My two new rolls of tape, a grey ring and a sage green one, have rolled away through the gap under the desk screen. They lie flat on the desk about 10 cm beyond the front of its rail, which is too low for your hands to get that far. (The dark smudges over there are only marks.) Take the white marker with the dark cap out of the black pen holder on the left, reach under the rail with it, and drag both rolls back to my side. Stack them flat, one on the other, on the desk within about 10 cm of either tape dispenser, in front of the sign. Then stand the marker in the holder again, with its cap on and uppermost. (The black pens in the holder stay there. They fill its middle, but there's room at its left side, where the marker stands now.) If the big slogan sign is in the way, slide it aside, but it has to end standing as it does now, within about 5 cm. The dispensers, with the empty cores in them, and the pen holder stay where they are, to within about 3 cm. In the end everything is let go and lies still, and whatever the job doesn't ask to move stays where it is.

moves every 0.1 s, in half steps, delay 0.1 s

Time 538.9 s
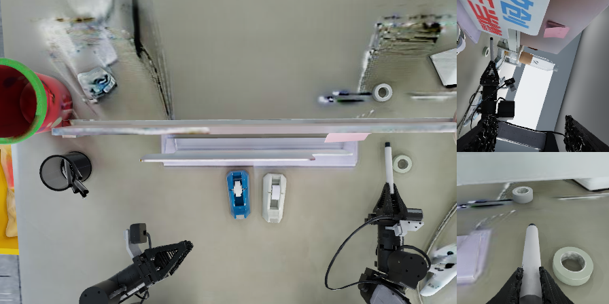C597 R589724209505527596600504493014 L472685183585508553491404528049

R480476522519488492490
R486476517518490493490
R489474512518492493490
R489474512518492493490
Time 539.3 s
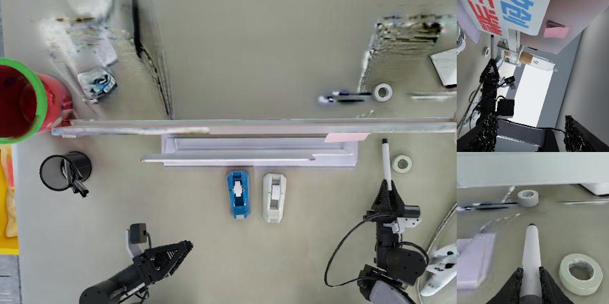C597 R588724211503525597600504496014 L472685183585508553491404528049

R491476511516492494490
R491478511515492493490
R492476509513494494490
R494476508513496494490
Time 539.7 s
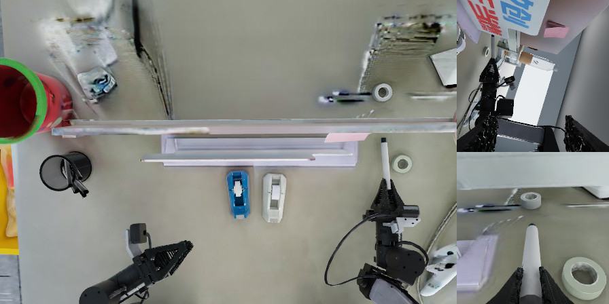C597 R587723212501523597600503498014 L472685183585508553491404528049

R497478505512498495490
R500484503507498496490
R501490502
R501496502
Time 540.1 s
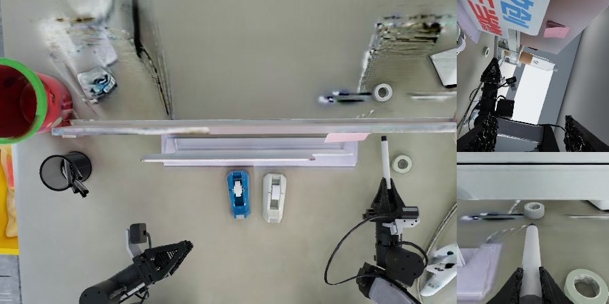C597 R586721212500519598600501500014 L472685183585508553491404528049

hold
hold
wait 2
R503502526503502500490
R505504553506502500490
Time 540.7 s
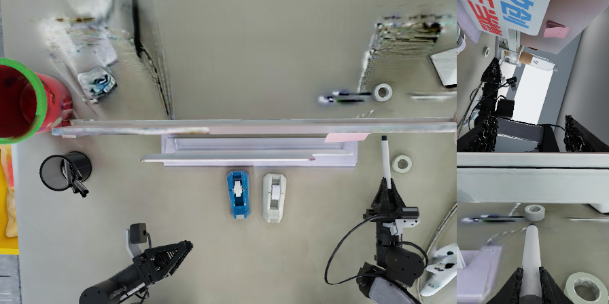C597 R586720213500518598600500500014 L472685183585508553491404528049

R505510574507502502490
R504514576505504503490
R507516567504506505490
R509516563505508506490
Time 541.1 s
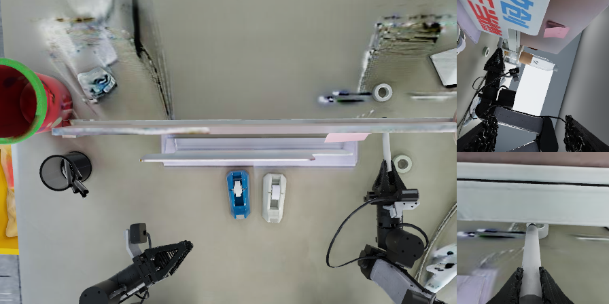C597 R586720225497512599600498504014 L472685183585508553491404528049

R509520558504508507490
R509524550501508507490
R509520532499508508490
R509518526499508508490
